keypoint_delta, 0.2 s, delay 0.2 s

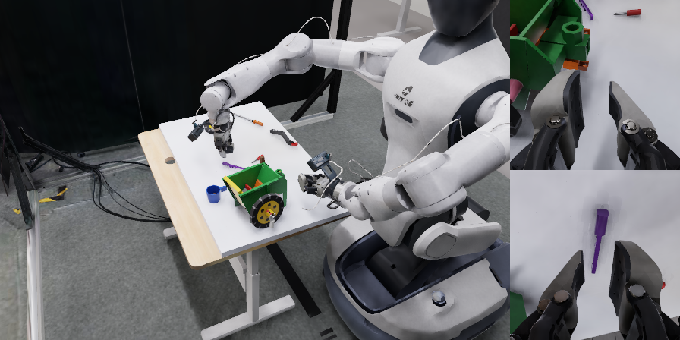R -112 910 1215, 7 100 -2, 29 0 96, 20. L 156 850 1003, -68 22 70, 71 -2 70, 19. Camera 971, 0 63 78, 100 0 0

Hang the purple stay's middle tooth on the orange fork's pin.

R489506508500500494512499499 L500500500497500497503500503
